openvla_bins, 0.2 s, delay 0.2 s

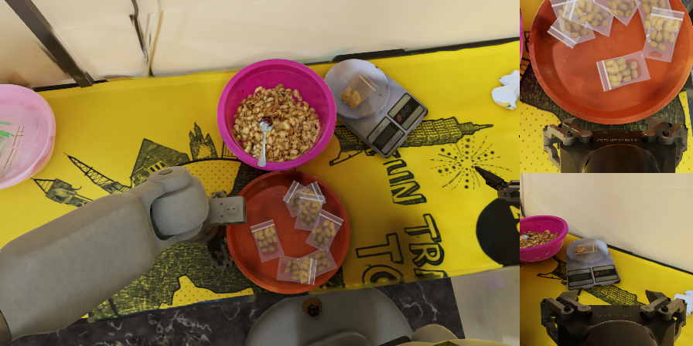R 429 -40 748, -43 -51 74, 83 -55 11, 102. L -60 126 855, 22 27 94, 6 96 -28, 102. Camera 868, -1 -29 -96

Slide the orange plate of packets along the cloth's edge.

128 128 128 128 128 128 255 152 126 128 127 129 125 255
